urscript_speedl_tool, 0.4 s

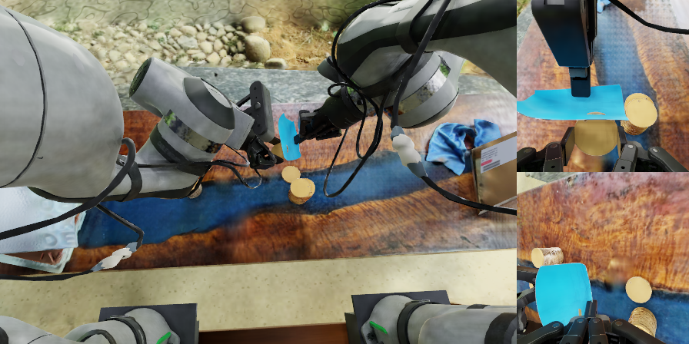R 92 561 344, -57 82 -2, 82 57 6, 0. L 40 582 323, 64 77 6, 8 0 -100, 51. Camera 720, -1 91 42, 100 1 0

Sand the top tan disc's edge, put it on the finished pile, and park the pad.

speedl(in_tool([-0.055, 0.002, 0.001, -0.01, 0.00, 0.00]), a=5) # right
rq_move(255) # right
speedl(in_tool([0.000, 0.002, -0.001, 0.00, 0.00, 0.00]), a=5) # left
rq_move(140) # left
